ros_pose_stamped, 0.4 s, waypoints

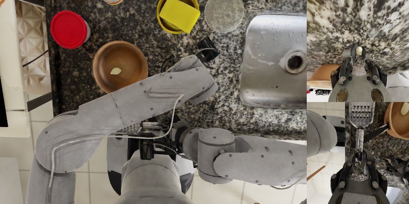R 231 -21 127, -10 41 -91, 99 10 -7, 20. L 400 -74 13, 0 0 -100, -76 -65 0, 12. Camera 472 24 767, -25 -1 -97, 4 -100 0
right_pose: {position: {x: 0.2311, y: -0.0208, z: 0.1274}, orientation: {x: -0.661, y: -0.719, z: -0.119, w: 0.179}}
right_gripper: {position: 0.0198}
left_pose: {position: {x: 0.3997, y: -0.0742, z: 0.0131}, orientation: {x: -0.908, y: 0.420, z: 0.001, w: 0.001}}
left_gripper: {position: 0.0119}

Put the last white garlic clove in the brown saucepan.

right_pose: {position: {x: 0.2310, y: -0.0206, z: 0.1275}, orientation: {x: -0.662, y: -0.718, z: -0.120, w: 0.179}}
right_gripper: {position: 0.0000}
left_pose: {position: {x: 0.4015, y: -0.0741, z: 0.0163}, orientation: {x: -0.908, y: 0.418, z: -0.002, w: 0.001}}
left_gripper: {position: 0.0011}
